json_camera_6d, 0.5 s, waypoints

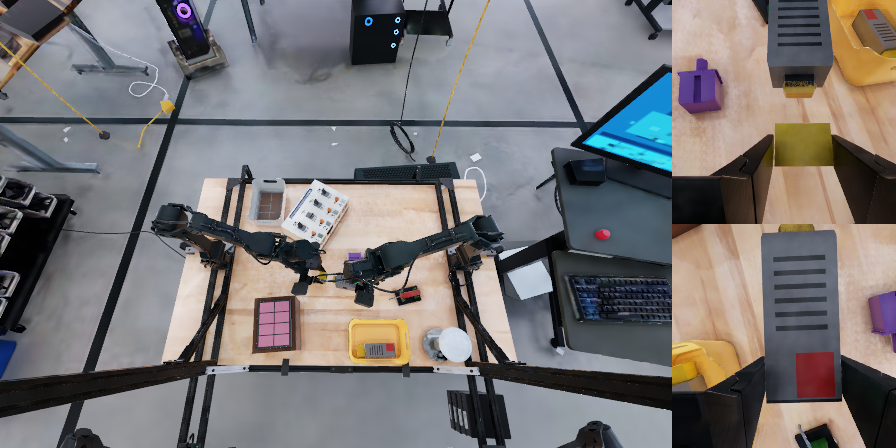R 84 197 911, -25 46 85, 22 -83 51, 44. L -49 179 939, 65 51 57, -21 83 -51, 35. Camera 1054, 0 -40 -91
{"right": {"position": [0.084, 0.197, 0.911], "rotation": [-0.943, -0.315, -0.109, 0.218, -0.830, 0.513], "gripper": 0.044}, "left": {"position": [-0.049, 0.179, 0.939], "rotation": [0.733, -0.208, -0.648, -0.214, 0.834, -0.509], "gripper": 0.035}}

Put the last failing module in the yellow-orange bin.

{"right": {"position": [0.084, 0.197, 0.912], "rotation": [-0.943, -0.314, -0.109, 0.218, -0.831, 0.513], "gripper": 0.030}, "left": {"position": [-0.040, 0.179, 0.935], "rotation": [0.740, -0.205, -0.640, -0.211, 0.833, -0.511], "gripper": 0.021}}
